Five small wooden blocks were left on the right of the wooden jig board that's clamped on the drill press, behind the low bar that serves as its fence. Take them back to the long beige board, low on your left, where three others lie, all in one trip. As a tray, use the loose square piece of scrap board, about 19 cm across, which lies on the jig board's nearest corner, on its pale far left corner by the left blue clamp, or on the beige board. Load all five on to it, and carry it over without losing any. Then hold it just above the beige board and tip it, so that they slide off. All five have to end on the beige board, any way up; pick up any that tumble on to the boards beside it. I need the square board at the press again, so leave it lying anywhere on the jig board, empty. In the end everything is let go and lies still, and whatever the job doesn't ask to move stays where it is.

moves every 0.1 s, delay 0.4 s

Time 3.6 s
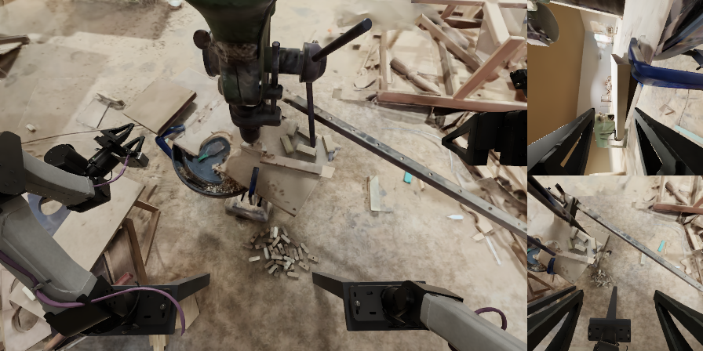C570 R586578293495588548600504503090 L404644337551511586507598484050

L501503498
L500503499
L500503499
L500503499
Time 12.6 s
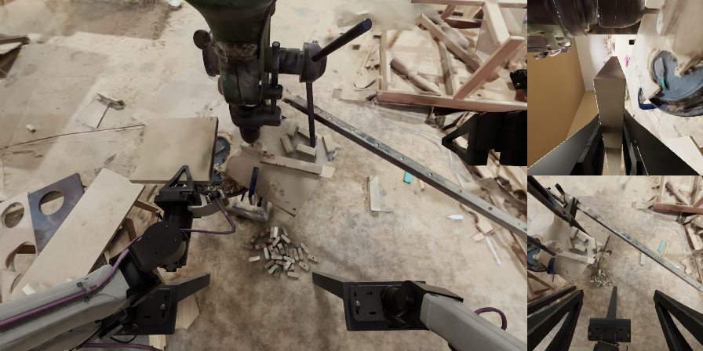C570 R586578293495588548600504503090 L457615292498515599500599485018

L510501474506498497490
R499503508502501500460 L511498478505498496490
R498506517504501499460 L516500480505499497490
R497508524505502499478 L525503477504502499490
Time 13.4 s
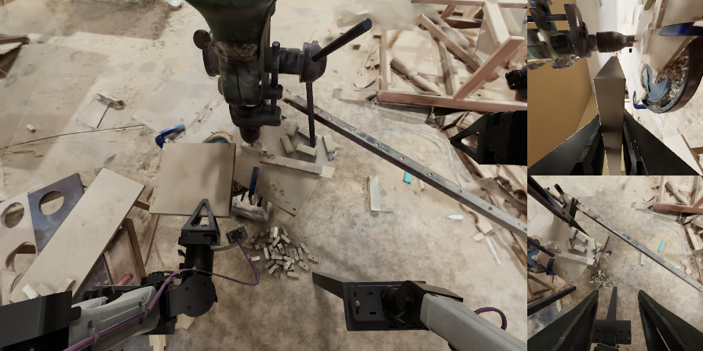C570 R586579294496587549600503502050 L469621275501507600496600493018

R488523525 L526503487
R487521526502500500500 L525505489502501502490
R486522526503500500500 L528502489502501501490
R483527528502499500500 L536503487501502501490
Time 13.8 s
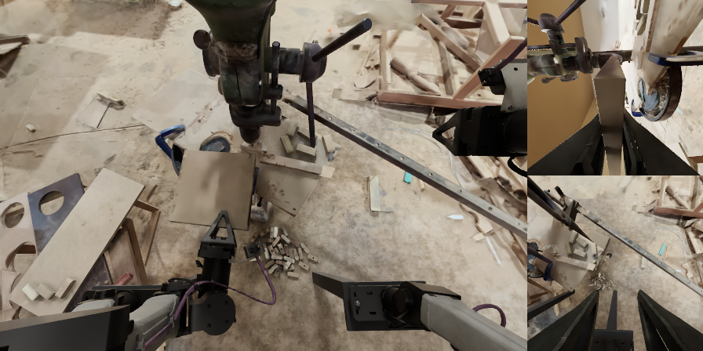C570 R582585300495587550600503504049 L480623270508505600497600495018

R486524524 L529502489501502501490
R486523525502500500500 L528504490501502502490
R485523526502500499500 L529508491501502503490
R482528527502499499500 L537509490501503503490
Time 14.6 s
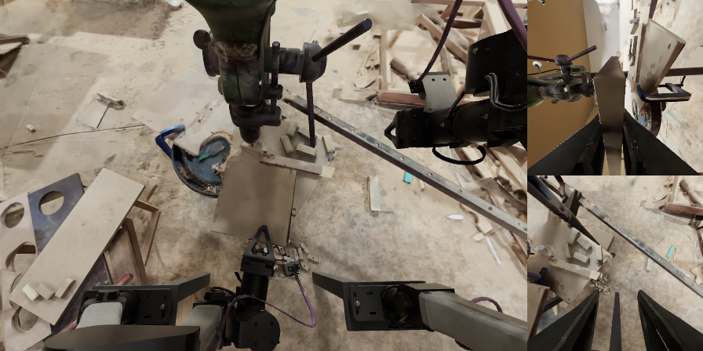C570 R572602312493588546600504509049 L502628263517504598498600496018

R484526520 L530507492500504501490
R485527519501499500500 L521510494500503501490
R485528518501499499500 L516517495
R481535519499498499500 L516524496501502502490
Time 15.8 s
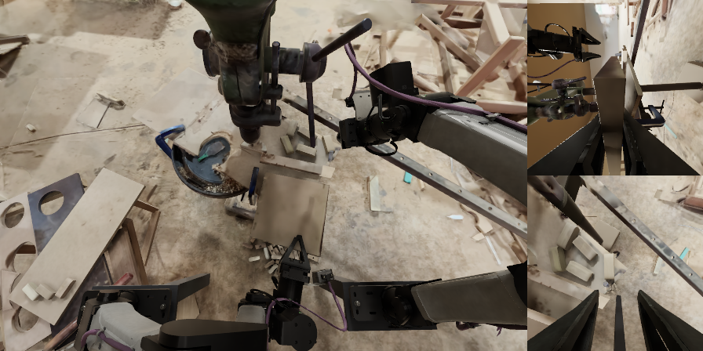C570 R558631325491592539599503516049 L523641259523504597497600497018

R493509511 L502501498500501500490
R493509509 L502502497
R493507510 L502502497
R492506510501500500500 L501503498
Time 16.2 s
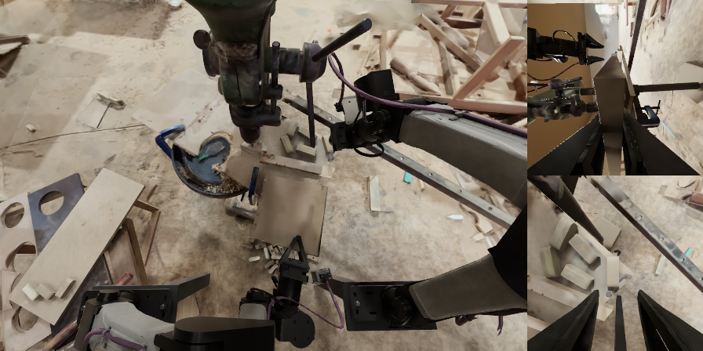C570 R555637327491592537598503517049 L523645259523504597498600497018

R493506510 L501504498
R494504510 L501504498
R495501509 L502503498
R496498508 L502501498
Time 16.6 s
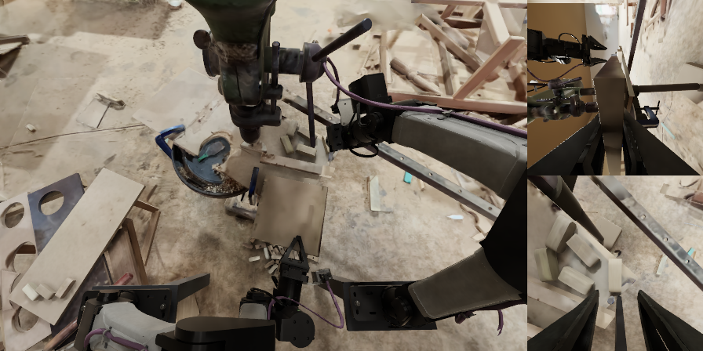C570 R554640328491593537598503518049 L523645259523504597498600497018

R496498508 L502500497
R496498508 L502500498
R497499507 L501500498
R498500504 L501500498
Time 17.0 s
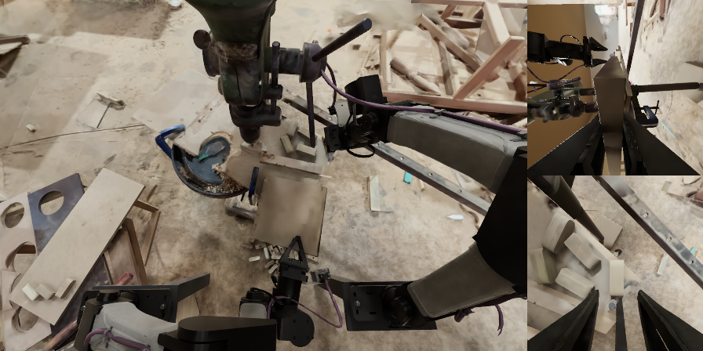C570 R553642329491593536598503518049 L523646259523504597497600497018

L501500498
hold
hold
hold
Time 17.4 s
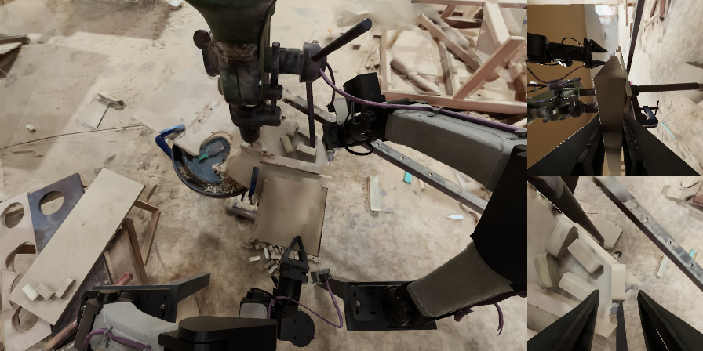C570 R552642330491592537598503518049 L523646259523504597497600497018

hold
hold
R499508504501500500500
R498515508
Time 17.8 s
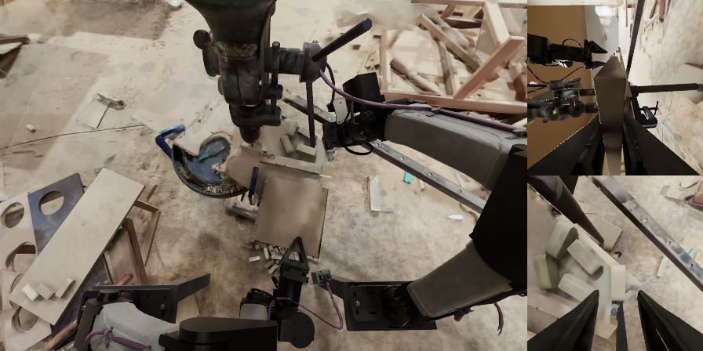C570 R552642331491592538598503517049 L523646259524504597498600497018

R499522508
R499524506
R499519505
R500517504
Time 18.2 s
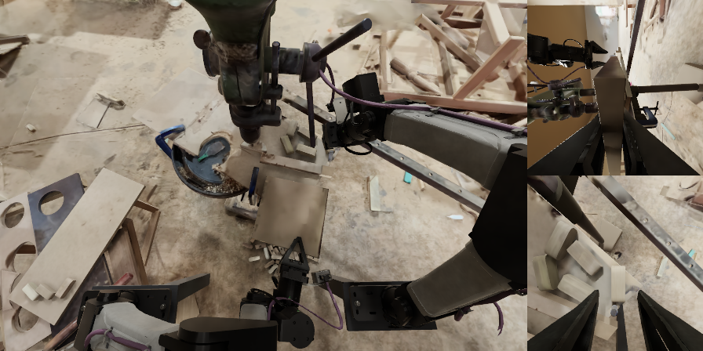C570 R552643331491592538598503517049 L523646259524504597498600497018

R501514500
R502513497499500499500
R502510494
R503509493
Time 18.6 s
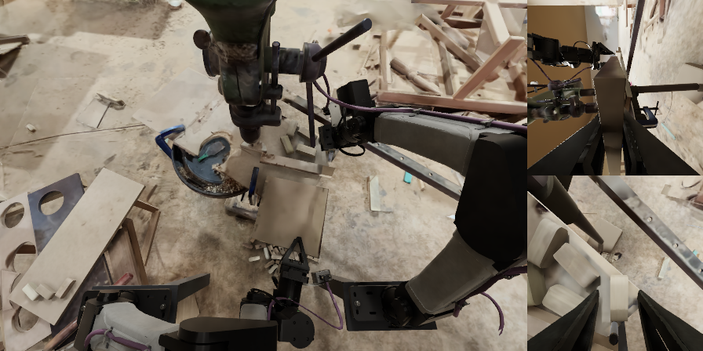C570 R551650334491592539598502517049 L523646259524504597497600497018

R502508493
R502508493
R502508492497500499486
R502508492497500499486
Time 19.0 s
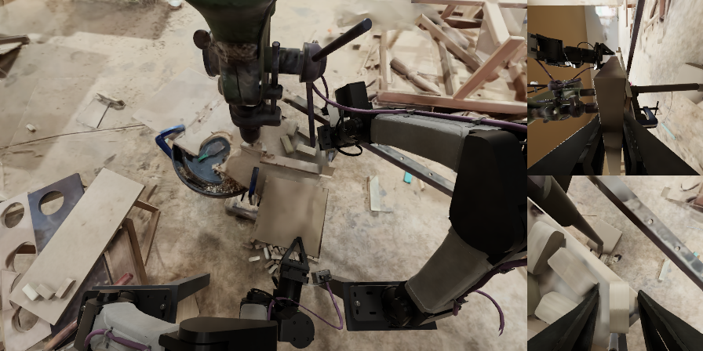C570 R551651335491591540598502517049 L523646259524504597497600497018

R502507493498500500493
R502505494
R501503497
hold
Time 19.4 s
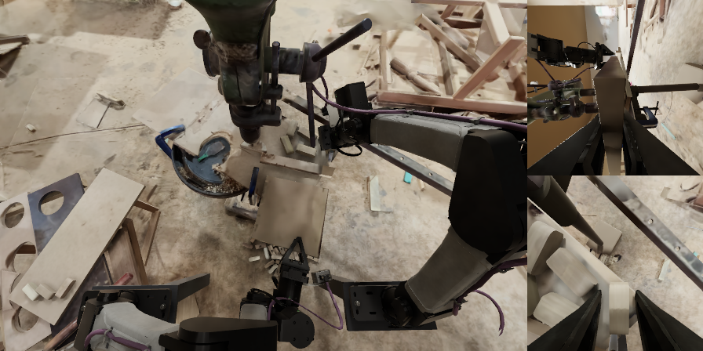C570 R551652335491591539599502517039 L523646259524504597497600497018

R500499501500500500464
R500499501500500500464
R500499500500500500478
R500499500500500500478
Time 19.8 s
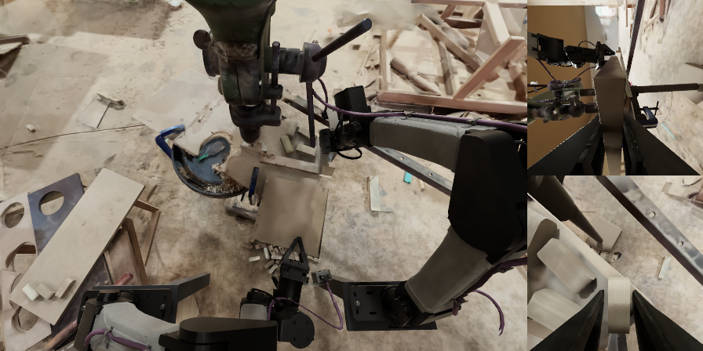C570 R551653333492592538599502517036 L523646259524504597497600497018

R500499500500500500478
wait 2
R502490494496501499490
R504480488492502498490
R504459497497507500490
R503439510504512502490
R503430509508515504490
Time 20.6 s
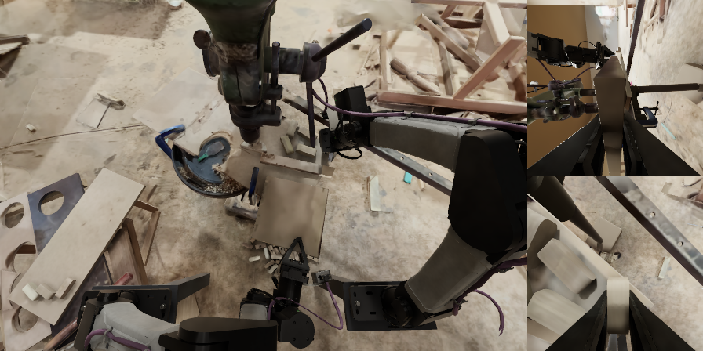C570 R551653333492592538599502517023 L523646259524504597497600497018

R502428503509517505490
R501440486507517505490
R499454473505516504490
R498466468503514503490
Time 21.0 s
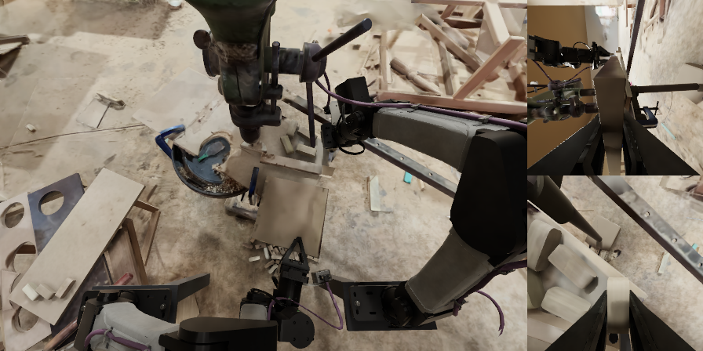C570 R552647334494593535599502511023 L523646259524504597497600497018

R498477461501512502490
R497481459500512501490
R497483455500512501490
R498484467501510501490
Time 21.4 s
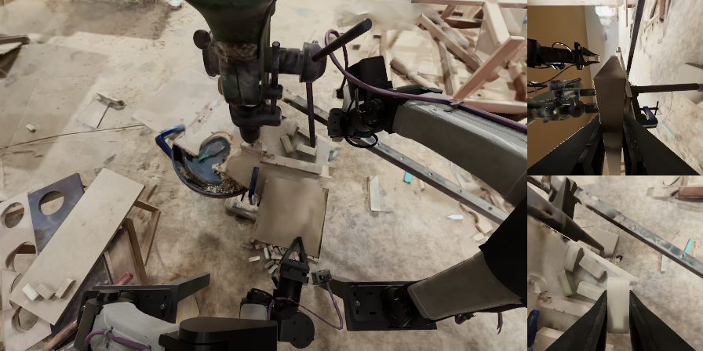C570 R551631331495590543600507496023 L523646259524504597497600497018

R495485468502510500490
R492487467502511500490
R487489459501511499490
R493488470501509500490
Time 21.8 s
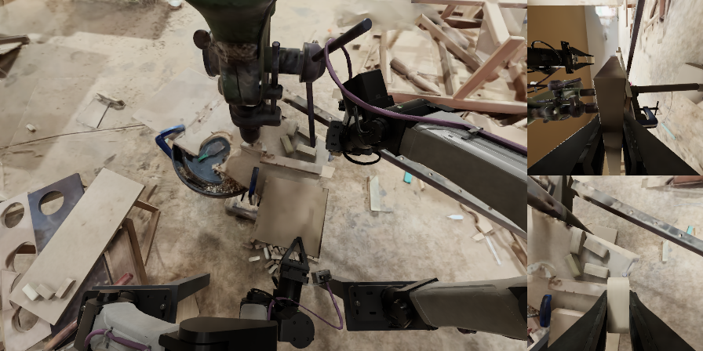C570 R549627318497591541599508487023 L523646259524504597497600497018

R490488475501509500490
R485491476501508499490
R476492471501507499490
R482492477501506499490
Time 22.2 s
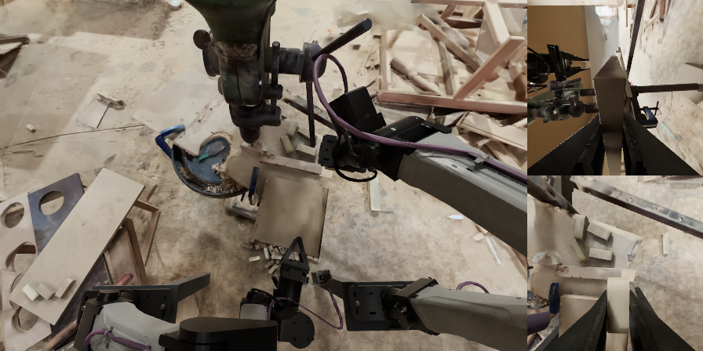C570 R543625307500591541598509482023 L523646259524504597497600497018

R481494485501506499490
R477496492501506499490
R468499494501504498490
R471500495
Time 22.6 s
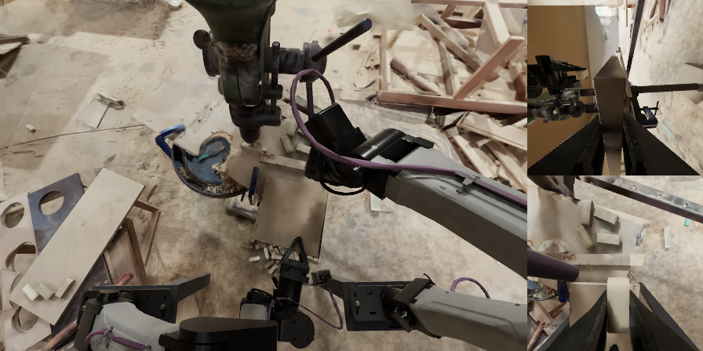C570 R535625299501592539597508478023 L523646259524504597497600497018

R474504497500503498490
R474507499500503497490
R467511500500501497490
R475507499
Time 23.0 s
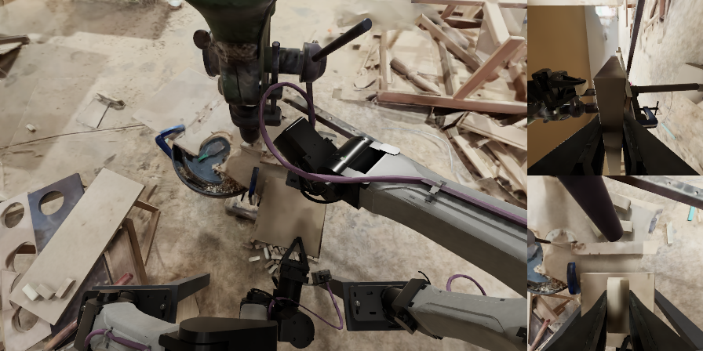C570 R525626295502592538597508477023 L523646259524504597497600497018

R481510499500501498490
R485509502
R484512503501501498490
R486510502
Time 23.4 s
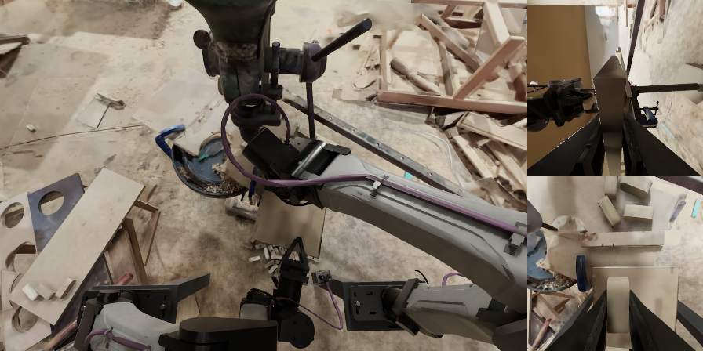C570 R515631293503593535597505477023 L523646259524504597497600497018

R490507503
R494505505503501500490
R496505506503501500490
R497506505503501499490
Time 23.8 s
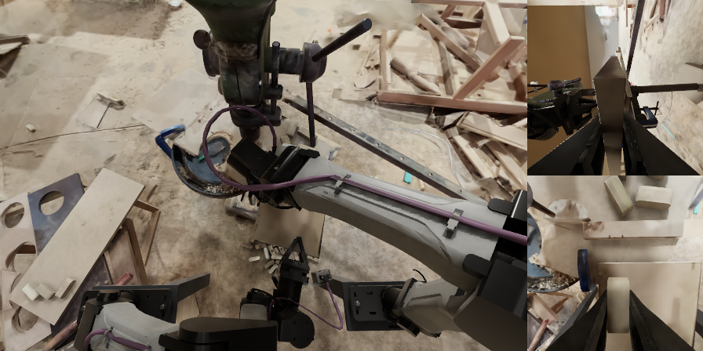C570 R510637292505594533597503477023 L523646259524504597497600497018

R498507503502501498490
R500504502502500498490
R501504502502500498490
R503504502502500498490
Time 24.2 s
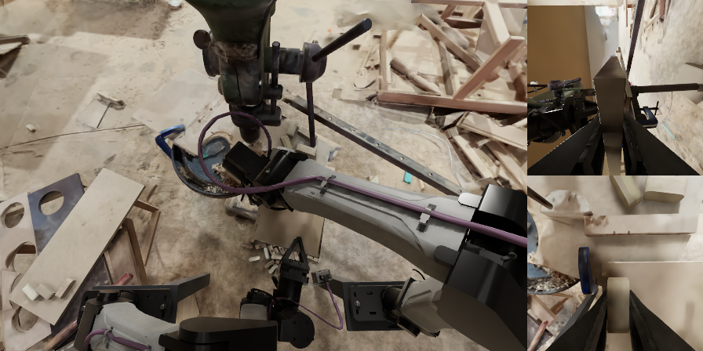C570 R507640292505594533597503477023 L523646259524504597497600497018

R504506501502500497490
R505506500501500497490
R506504500501500497490
R505502500502500497490
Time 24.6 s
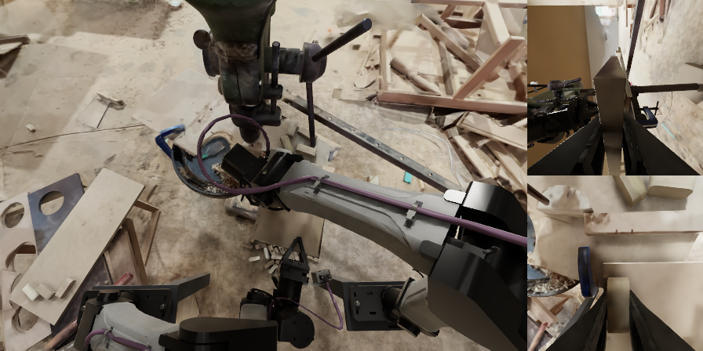C570 R506642292505594533597503477023 L523646259524504597497600497018

R505501500502500497490
R505501500501500497490
R505501500501500497490
R505501500501500497490
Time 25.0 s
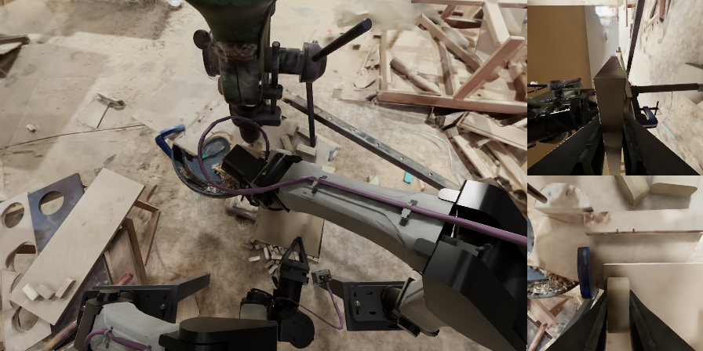C570 R506643293504594533597504477023 L523646259524504597497600497018

R505501499
R503501499
R502500499
hold
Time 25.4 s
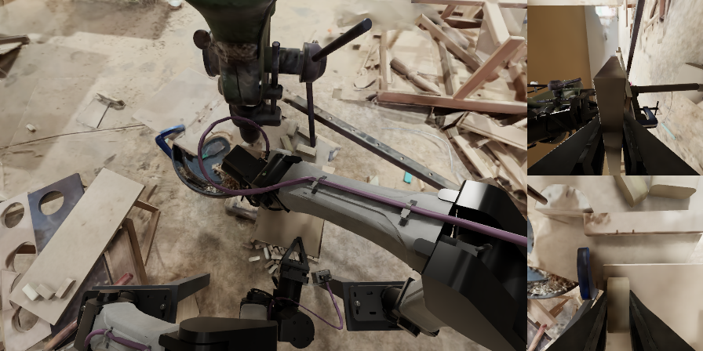C570 R507643293505594534597503477023 L523646259524504597497600497018

hold
R500501500500500500527
R500503500500500500527
R501492496498498498523
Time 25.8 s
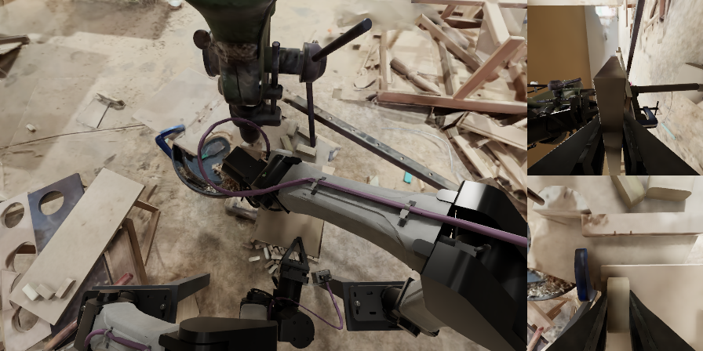C570 R507644293506593535597502477023 L523646259524504597497600497018

R503481492496497497500
R503468494496489499500
R501456499497482504500
R516449503498476509500
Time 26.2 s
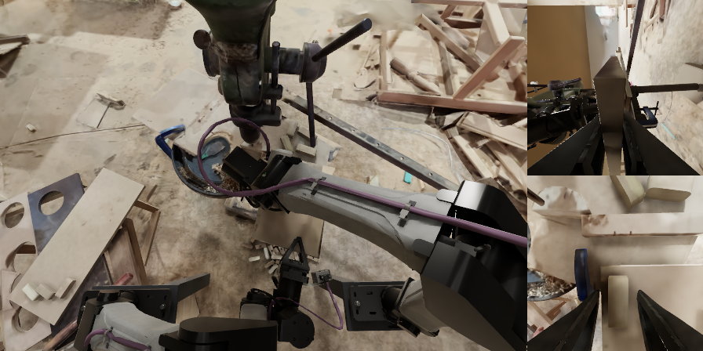C570 R507644293507593535597502477048 L523646259524504597497600497018

R531445507500473512500
R543456506501473511491
R539469504501472510491
R524481501501474508495
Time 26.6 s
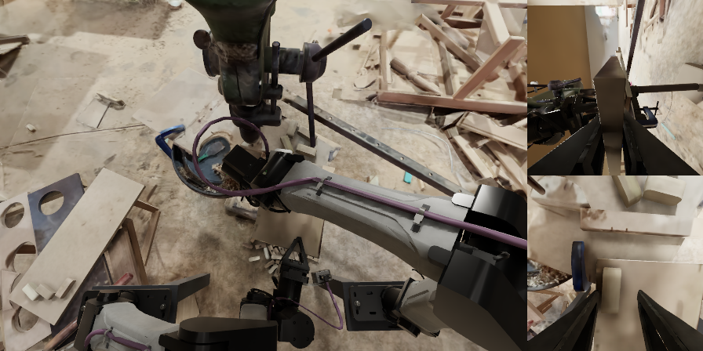C570 R509639291507595532599497486049 L523646259524504597497600497018

R521487503502471509500
R523488505504470510500
R526489511505468511500
R523489517506467511500
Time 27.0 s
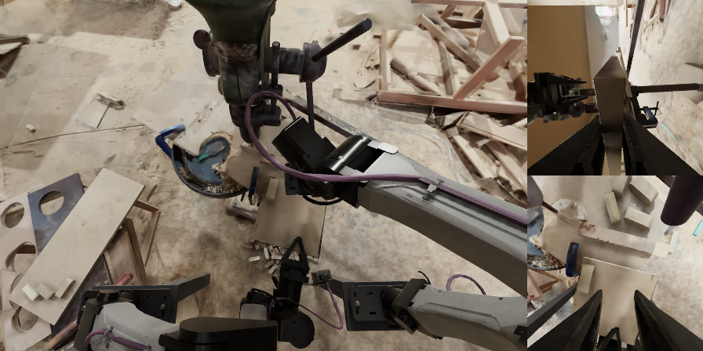C570 R525627292494595531600504506040 L523646259524504597497600497018

R516493524506466512500
R514498528505466512500
R510503532504467511500
R507505537503468511500
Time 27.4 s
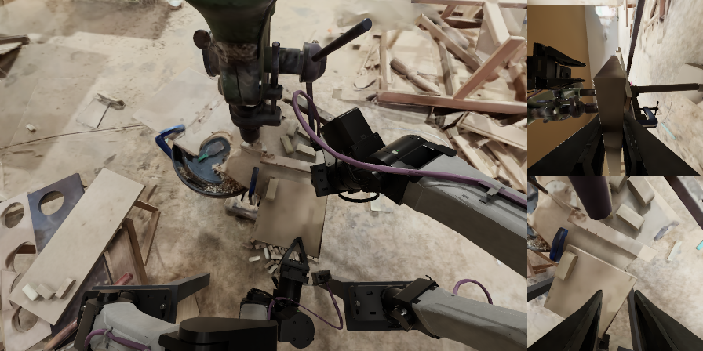C570 R538627294484595527596508527040 L523646259524504597497600497018

R499502541505469511500
R496501539505470510500
R488503533504470509500
R484504529503471508500
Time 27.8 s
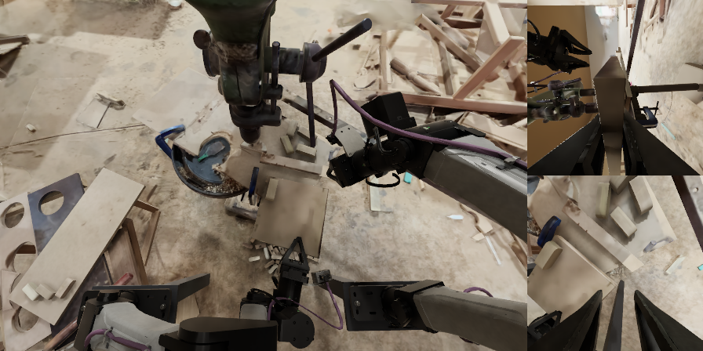C570 R547631301473594519586515548040 L523646259524504597497600497018

R478504525502472508500
R477503522502475507500
R480499515502481507500
R479498510502484507500
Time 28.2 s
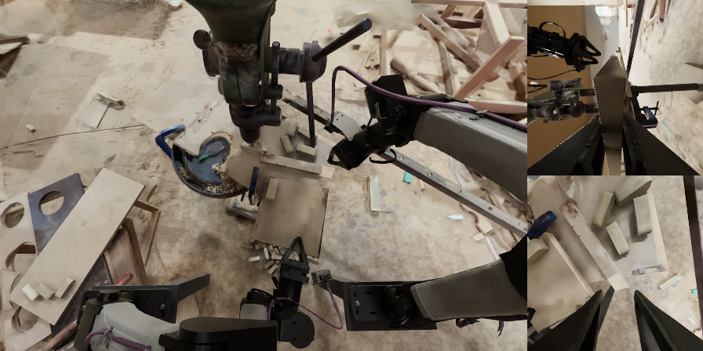C570 R548636313465593511570518569040 L523646259524504597497600497018

R479496507501485507500
R478496508501486507500
R480496507501488506500
R483496505501490506500
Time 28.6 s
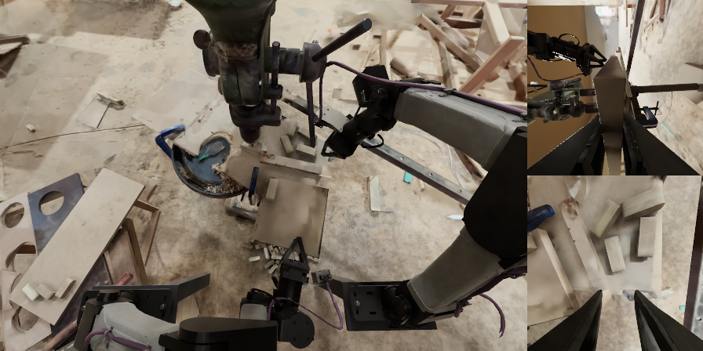C570 R545640321463593504555518582040 L523646259524504597497600497018

R484495504501491506500
R485495505501492507500
R484496506501492507500
R484495505501493507500
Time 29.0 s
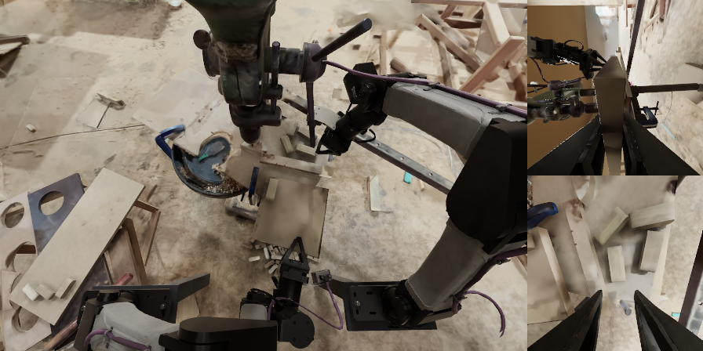C570 R541641323463593501545518587040 L523646259524504597497600497018

R486494503500494506500
R488493501500496506500
R490492501500497507500
R491492501500497507500
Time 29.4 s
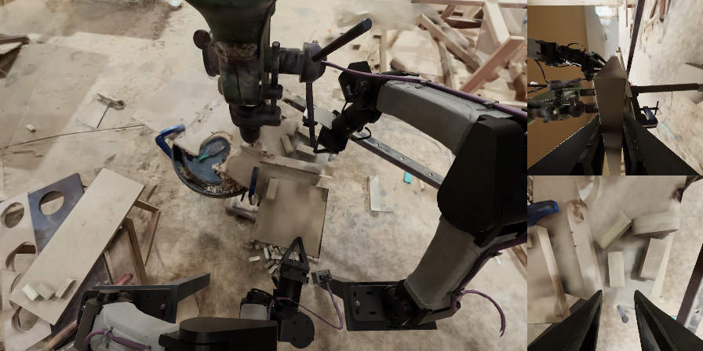C570 R540643325463593499540517590040 L523646259524504597497600497018

R491492501500498507500
R492493501500498506500
R494496501500499504500
R497498500
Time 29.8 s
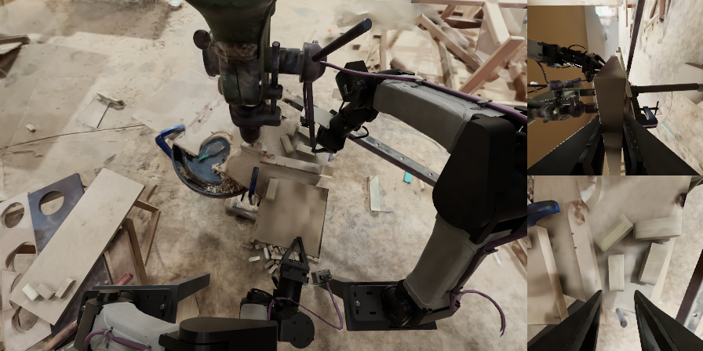C570 R538643325462593498538517591040 L523646259524504597497600497018

hold
hold
hold
hold
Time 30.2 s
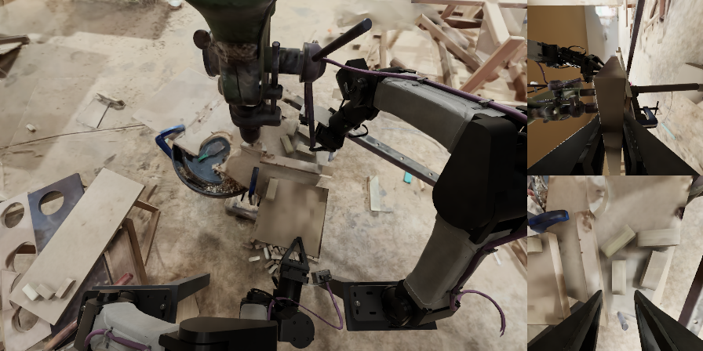C570 R536641325458591498535518592040 L523646259524504597497600497018

R500509502
R498518504502501500500
R496525503501501500500
R495528500
R494526498
R493522498
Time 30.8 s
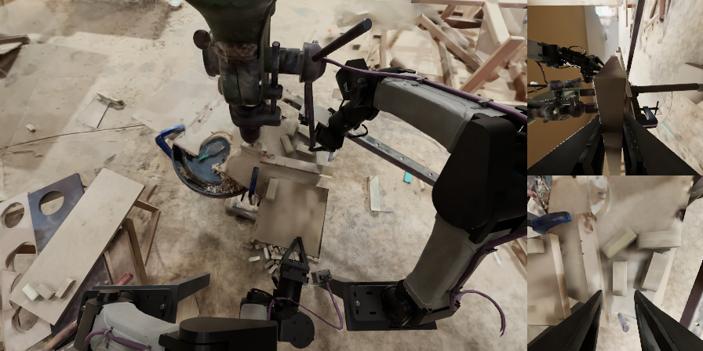C570 R536642325457590497535519592040 L523646259524504597497600497018

R494516499500501499500
R496512499
R498508498
R499506498
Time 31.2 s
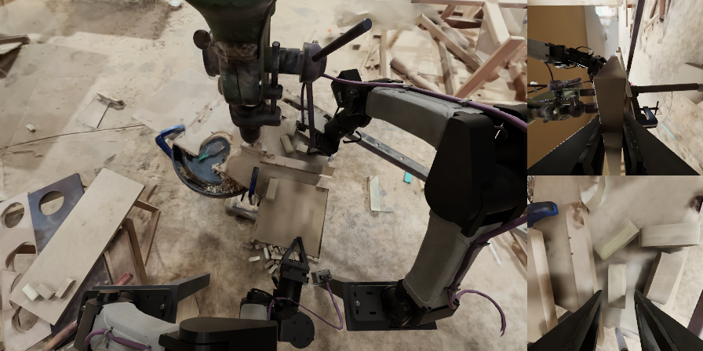C570 R535649325457590497534519592040 L523646259524504597497600497018

R500506498
R500506497
R500506497499501499495
R500506497499501499495
